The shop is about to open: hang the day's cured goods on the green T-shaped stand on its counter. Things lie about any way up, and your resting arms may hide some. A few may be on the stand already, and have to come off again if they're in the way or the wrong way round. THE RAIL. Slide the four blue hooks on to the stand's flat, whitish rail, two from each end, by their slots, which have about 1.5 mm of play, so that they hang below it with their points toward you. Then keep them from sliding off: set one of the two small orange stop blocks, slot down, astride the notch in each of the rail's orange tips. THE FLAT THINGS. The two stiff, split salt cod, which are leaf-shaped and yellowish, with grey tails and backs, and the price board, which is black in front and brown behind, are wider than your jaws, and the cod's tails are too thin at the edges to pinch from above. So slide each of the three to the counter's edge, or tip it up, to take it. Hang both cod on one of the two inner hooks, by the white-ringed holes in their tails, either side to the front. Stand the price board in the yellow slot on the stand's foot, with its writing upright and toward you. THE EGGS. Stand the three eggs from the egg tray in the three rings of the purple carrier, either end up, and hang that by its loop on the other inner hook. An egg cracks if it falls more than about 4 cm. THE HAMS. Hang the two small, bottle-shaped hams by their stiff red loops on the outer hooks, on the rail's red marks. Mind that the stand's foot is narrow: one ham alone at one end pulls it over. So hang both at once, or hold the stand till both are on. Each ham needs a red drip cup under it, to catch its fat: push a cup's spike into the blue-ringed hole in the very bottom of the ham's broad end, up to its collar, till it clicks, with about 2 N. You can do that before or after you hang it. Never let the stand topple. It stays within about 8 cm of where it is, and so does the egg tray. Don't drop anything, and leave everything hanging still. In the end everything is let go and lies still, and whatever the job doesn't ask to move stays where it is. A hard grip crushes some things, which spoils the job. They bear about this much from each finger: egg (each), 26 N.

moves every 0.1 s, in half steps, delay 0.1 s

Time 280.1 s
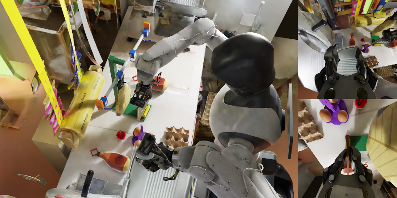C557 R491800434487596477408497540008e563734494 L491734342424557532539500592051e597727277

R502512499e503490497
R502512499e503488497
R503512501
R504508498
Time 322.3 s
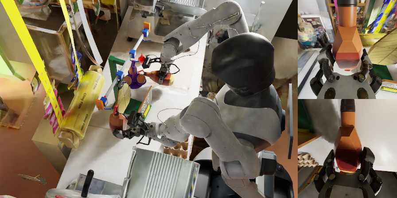C557 R519820490485599494530511595085e592713504 L461781399403506524524500597084e542703361

R493494494
R494496496
R494494496
R494494496
R495496498
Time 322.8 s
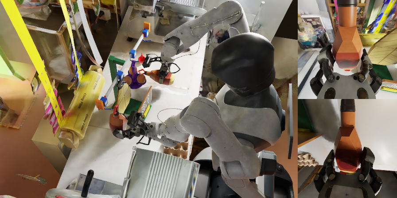C557 R519819489484599493530511595085e594713505 L461781399403506524524500597084e542703361

R496496500
hold
hold
hold
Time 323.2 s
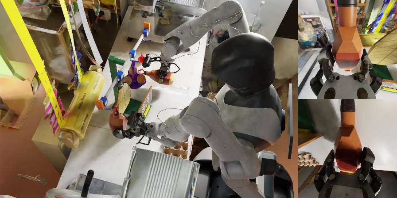C557 R518818489484598493530511595085e595713505 L461781399403506524524500597084e542703361

hold
R490488522505496515490
R479476542509494531490
R479470557509496535490
R483470560506498534490
R490482542503500523490
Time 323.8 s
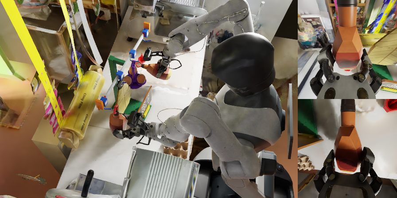C557 R513813498464593498523511597085e603713508 L461781399403506524524500597084e542703361

R489482540502500521490
R483474551506500528490
R488478542505502522490e543524525
R486478539504500524490e544530527
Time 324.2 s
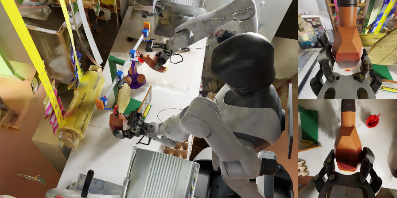C557 R510808508448585502521511597084e612716513 L461781399403506524524500597084e542703361

R480472548506500534490
R487480536505502522490
R490484526502502521490
R478474536507502532490
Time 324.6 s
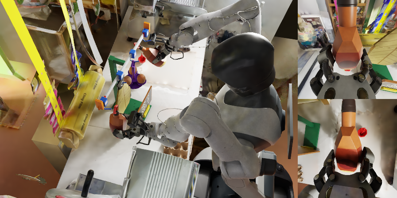C557 R506803516433574505519511598084e620721517 L461781399403506524524500597084e542703361

R477472543510504537490
R478476534509502535490
R478482525509500535490
R476482521510502537490e515552524
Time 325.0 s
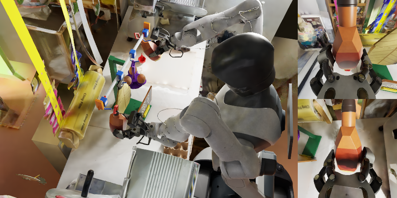C557 R501797524416553511518508598084e624727520 L461781399403506524524500597084e542703361

R478488519507502536490e509560526
R476494515507502536490
R473498518509502535490
R470496517509500535490
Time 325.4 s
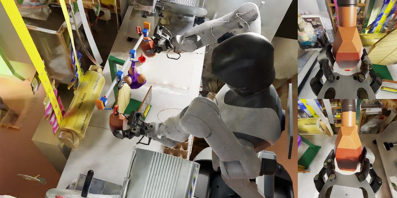C557 R495793528404524515517505598084e624739525 L461781399403506524524500597084e542703361

R473500518510502533490
R477506517508502529490
R482510510507500521490
R486508508505500515490
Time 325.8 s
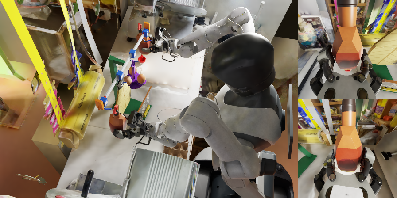C557 R490792532402504517518503598084e619747528 L461781399403506524524500597084e542703361

R486504504504500514490
R488502503505500511490
R490502502505498511490
R488498503505498511490
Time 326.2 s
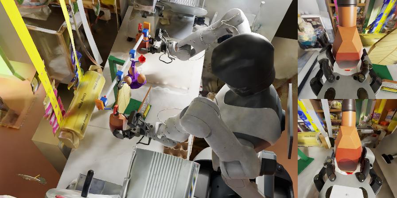C557 R488793534402494518518502598084e613748528 L461781399403506524524500597084e542703361

R489500505505500511490
R490500502504500509490
R495500498
R498498496
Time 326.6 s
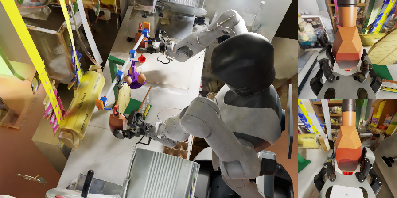C557 R487793535402488518518500598084e609749528 L461781399403506524524500597084e542703361

R498494496
R498494496
R498494496
R498496496
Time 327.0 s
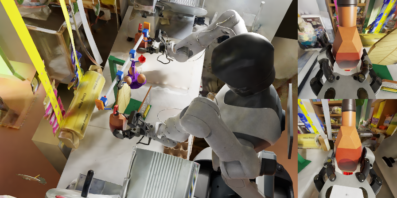C557 R486793535402488518518500598084e608750528 L461781399403506524524500597084e542703361

hold
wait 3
R502504499
R504510500501500502490
R504514500503502501490
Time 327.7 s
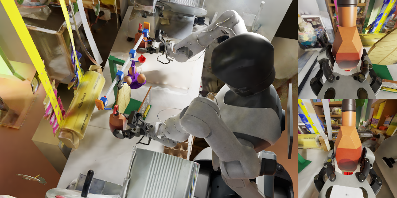C557 R487793535402486517517500598084e608750527 L461781399403506524524500597084e542703361

R503512501
R500508500
R499510503
R499512503
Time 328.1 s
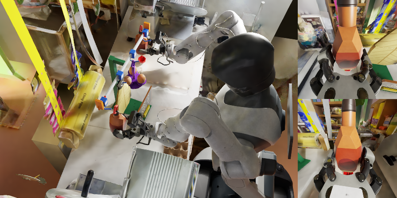C557 R487795534403486518518499598084e607751527 L461781399403506524524500597084e542703361

R501510502
R501508502
R499510503
R499512503
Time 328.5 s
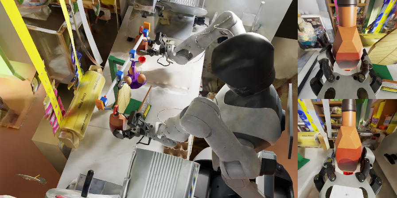C557 R487797534403486518518499598084e606751527 L461781399403506524524500597084e542703361

R499510503
R501510502
R501510502
R499512503
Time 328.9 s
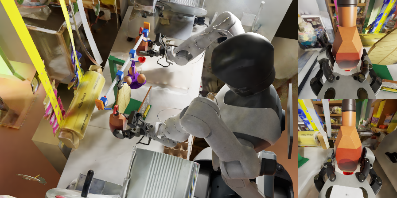C557 R487799534403486518518499598084e604752527 L461781399403506524524500597084e542703361

R499508503
R501508502
R501512502
R501516502
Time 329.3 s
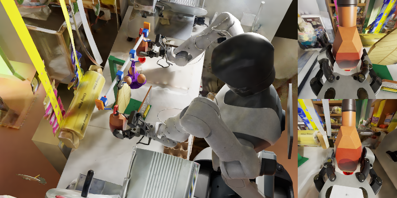C557 R487800534403486518518499598084e603752527 L461781399403506524524500597084e542703361

R501512502
R499510503
R500512504
R502518504
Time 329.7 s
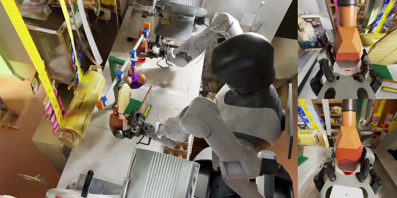C557 R487801534403485518518499598084e602753527 L461781399403506524524500597084e542703361

R503518503
R503518503
R503518503
R503518503
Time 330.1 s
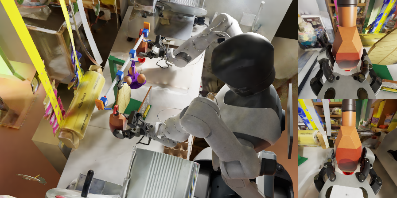C557 R486801534403484518518499598084e602753527 L461781399403506524524500597084e542703361

R505518502
R505518502
R505518502
R505518502
R505518502
R505502502
R505484502
R503468503
R501454502
R501450502
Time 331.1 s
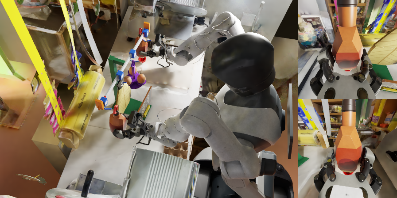C557 R487799534402487518518499598084e605751527 L461781399403506524524500597084e542703361

R501452502
R500466504
R501484502
hold
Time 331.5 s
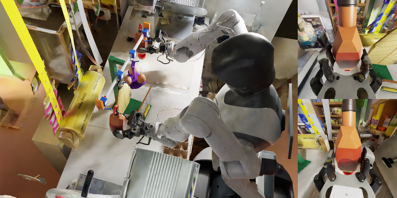C557 R487792535403486518518499598084e609749528 L461781399403506524524500597084e542703361

hold
R501496502
R501496502
R500496500
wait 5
R519494479499504503490
R541488458500508504490
R548486444498508505490
R529490466498506505490
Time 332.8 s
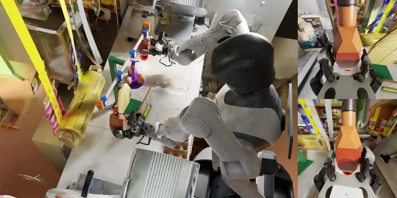C557 R492790530404484522523498597084e613750528 L461781399403506524524500597084e542703361

R528490464496504502490
R539490455496506500490
R544488441493504503490
R527492462
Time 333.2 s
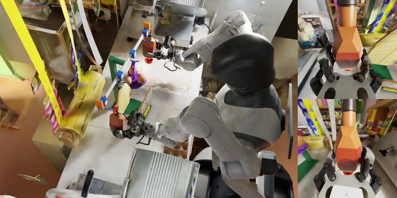C557 R500787520405483527528501596084e619753529 L461781399403506524524500597084e542703361

R520490461e518516501
R523482448499504498490e513512501
R525476437
R514480452498500501490
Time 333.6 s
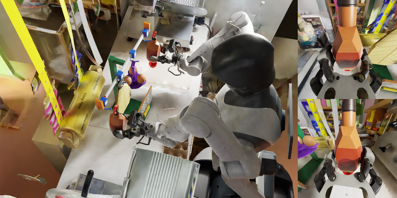C557 R505785512406484530530501595084e622754529 L461781399403506524524500597084e542703361

R504486463
R497486462502500499490
R496486460503498497490
R496490467
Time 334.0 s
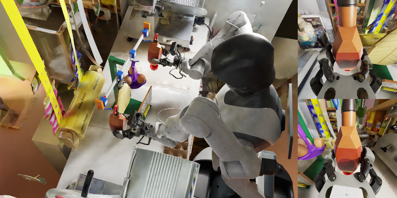C557 R505782504406484531531501595084e619753529 L461781399403506524524500597084e542703361

R497490473
R497492477
R498496481502498499490e479482496
R499496483e479478496
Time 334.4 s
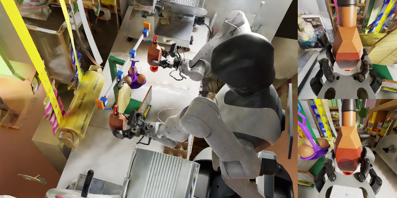C557 R505781501406485531531500595084e616752528 L461781399403506524524500597084e542703361

R498494481
R497494484
R498494486501500497490
R500498489
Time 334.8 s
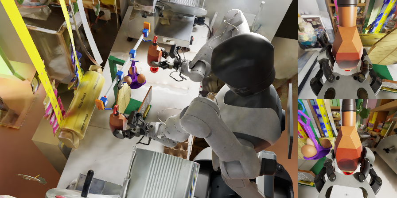C557 R505780499406485531531499595084e613749528 L461781399403506524524500597084e542703361

R499498492e492488497
Re493490499
hold
hold
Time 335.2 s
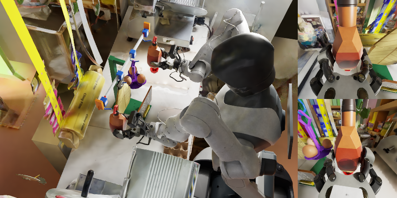C557 R505779498406486531531499595084e612748528 L461781399403506524524500597084e541703362

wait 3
R490508502501498502490 L492508506
R481512506499496503490 L482514510500498500490
R484506509 L485510506
R486504508 L487510506
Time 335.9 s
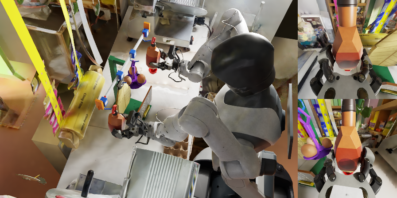C557 R503781498405485529529500596084e610748527 L459782400403506524524500597084e540705363

R483506507e473486494 L483512507
R481510511e470484491 L482514508
R482510508 L483512507e495512513
R488508507 L487508506e498508512
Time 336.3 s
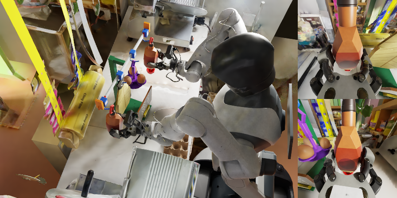C557 R500783499405485529529500596084e606746526 L456785401403506523523500597084e538707364

R489506505 L489508505
R487506506 L488510503
R488506507 L488512503
R490504507 L491510504
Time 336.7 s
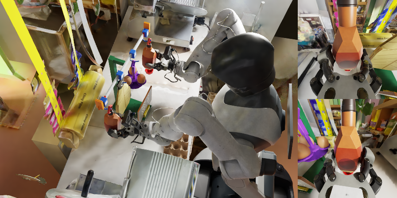C557 R498785500405485529529500596084e603746526 L454786402403506523523500597084e537709366

R492504506 L491508504
R492504506 L491508504
R492504506 L493508503
R492502506 L493508503
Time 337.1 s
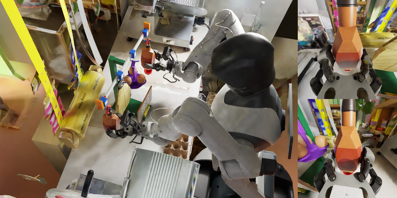C557 R496787501405485529529499596084e601747526 L452788403403506523523500597084e536711366

R492502506 L493506503
R492502506 L493506503
R493502503 L493506503
R493502503 L493506503
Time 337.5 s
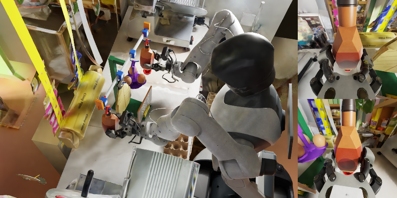C557 R495788502405485529529499596084e600747525 L451789403403506523523500597084e535712367

R492504506 L493506503
R492504506 L493508503
R492502506 L493508503e490508491
R492502506 L493508503e490508491
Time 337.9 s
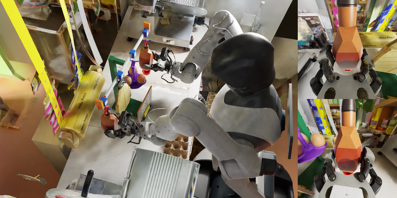C557 R494789502405485529529499596084e599748525 L450790404403506523524500597084e534713367

R495500504 L494504501
R497498503
hold
hold
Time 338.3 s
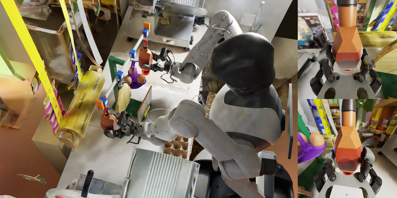C557 R493789503405485529529499596084e598748525 L449791404403506523523500597084e533714366

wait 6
R500502500 L500502500
R500504500 L500504500
R500504500500500500524 L502502499500500500524
R500502500500500500524 L502500499500500500524
R500506500499500498519 L502504499499500498519
R503512501 L502510499
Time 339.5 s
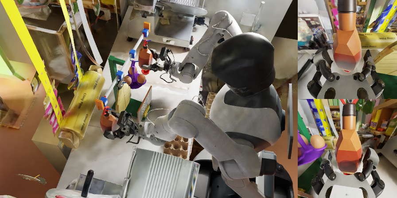C557 R492788502406483529529500596105e597748525 L449790404403504523523500597105e533714366

R503514503 L504510498
R503512503 L504508498
R503510501 L504508498
R501506502 L502506499
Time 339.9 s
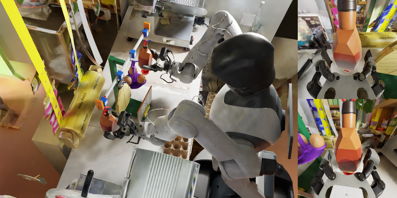C557 R493789503406484529529500596106e598748525 L449791404403505523523500597107e533714366

L502504499
R512504497 L512502497
R521504493 L522500495
R525504491 L524496496
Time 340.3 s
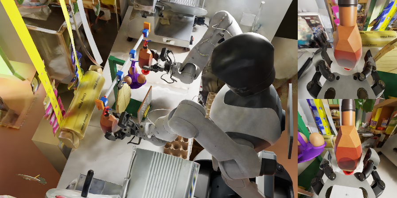C557 R494790502406485529529500596106e598748525 L451792404403506523523500597107e533714366

R521502493 L523496497
R520502496 L521496498
R519502494 L519494498
R517502495 L516494497
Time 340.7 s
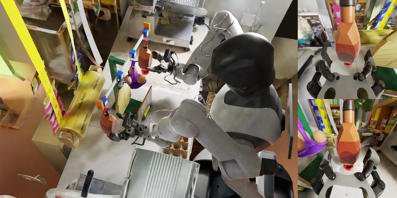C557 R499791501406485529529500596106e601750526 L455792402403506523523500597107e534713366

R515502495 L514494498
R514500496e518514505 L513496499
R512500497e518514505 L513496499
R510500498 L510496498
